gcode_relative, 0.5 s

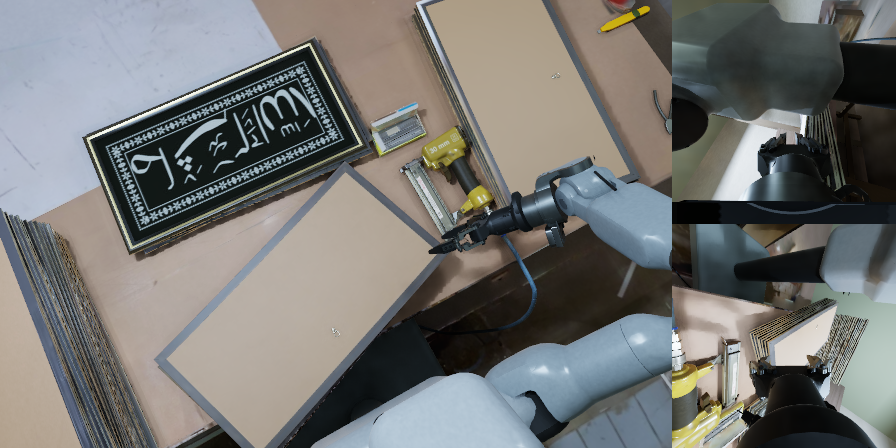R 301 -276 141, 20 78 -59, -23 62 75, 89. L 54 160 133, 80 -58 13, -1 -23 -97, 23. Camera 178 29 1363, 21 -11 -97, -47 -88 0

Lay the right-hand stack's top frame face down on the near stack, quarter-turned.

T1 G91 G1 X5.3 Y-25.2 Z48.3 A-0.2 B-0.1 C0.0 S89.4
T2 G91 G1 X0.0 Y0.0 Z0.0 A0.0 B0.0 C0.0 S24.2
